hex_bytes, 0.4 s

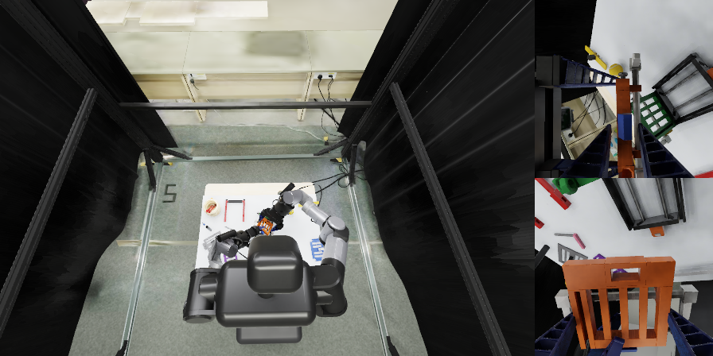R -6 1264 268, -54 77 -34, 78 31 -55, 86. L -20 1253 250, 67 63 39, -54 77 -33, 29. Camera 1440, 1 91 42, 100 -1 0

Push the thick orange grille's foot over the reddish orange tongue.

8008008008008008009127FE7FC856800800800B7F
